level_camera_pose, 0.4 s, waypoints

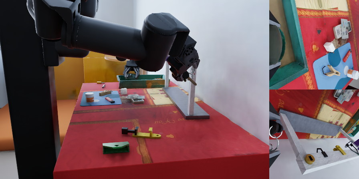R 181 126 770, 34 52 78, 74 -66 12, 58. L -24 276 1432, -10 68 -72, -99 -2 12, 63. Camera 334, 0 24 97, 100 0 0
R545532442534552578574434512058 L494569608490568428401498512063

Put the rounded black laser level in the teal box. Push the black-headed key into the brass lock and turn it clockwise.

R542527446535540585560421513017 L495578608490568428401498512022
